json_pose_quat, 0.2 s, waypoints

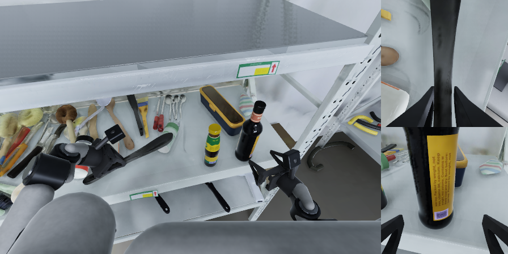R 423 -180 61, 90 42 -14, 43 -90 1, 87. L 405 281 69, 36 -48 -80, -81 -59 -2, 22. Base. Camera 65 59 581, 70 0 -72, 0 -100 0
{"right": {"position": [0.423, -0.180, 0.061], "rotation": [0.141, -0.735, -0.169, -0.642], "gripper": 0.087}, "left": {"position": [0.405, 0.281, 0.069], "rotation": [0.136, 0.843, -0.435, 0.285], "gripper": 0.022}, "base": [0.000, 0.000, 0.000]}

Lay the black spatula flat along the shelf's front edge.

{"right": {"gripper": 0.088}, "left": {"position": [0.385, 0.276, 0.051], "rotation": [0.161, 0.803, -0.505, 0.272], "gripper": 0.012}}
